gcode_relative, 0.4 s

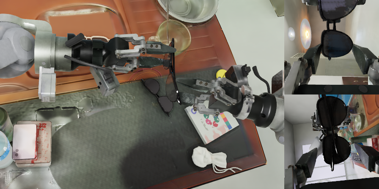R 350 -28 327, 28 96 -9, 0 -9 -100, 72. L 418 -21 324, -2 -100 3, 1 -3 -100, 53. Camera 154 207 857, 31 -29 -91, -10 -96 27

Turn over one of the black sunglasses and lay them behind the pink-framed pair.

T1 G91 G1 X-5.4 Y-22.0 Z1.6 A-0.2 B-0.3 C0.1 S72.4
T2 G91 G1 X1.0 Y22.2 Z-0.6 A0.2 B0.1 C0.1 S12.4
